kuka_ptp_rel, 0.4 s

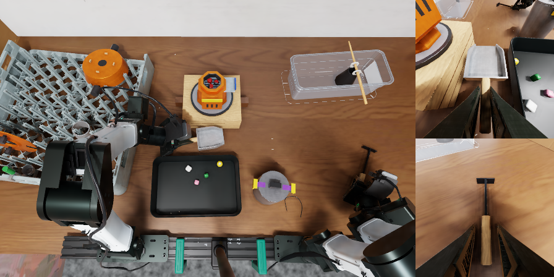R joints -59 84 6 35 -28 -24, 195 -442 13, 72 -33 -60, -42 -91 0, 36. L joints -3 107 51 -21 55 74, 319 99 47, 10 -82 -57, -99 -12 0, 14. Camera 64 35 789, 33 1 -94, 1 -100 0

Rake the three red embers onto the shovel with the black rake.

R: PTP_REL {A1 -0.01, A2 0.78, A3 -0.08, A4 0.78, A5 0.26, A6 -0.31}
R: GRIP(0.0)
L: GRIP(0.0)
